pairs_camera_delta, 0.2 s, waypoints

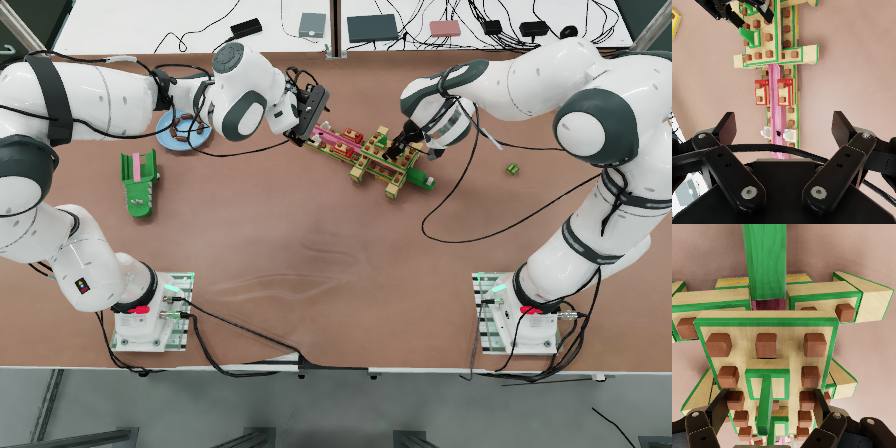R 171 -236 1193, -47 28 84, -50 69 -52, 78. L -44 -263 1010, 46 14 88, -46 88 9, 88. Camera 1087, -2 -42 -91

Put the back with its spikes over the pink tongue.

R: position x=-6 y=+15 z=+1 rotation rx=+3.9 ry=+2.0 rz=-1.5 grip=-40 | L: position x=+0 y=+0 z=+0 grip=+1
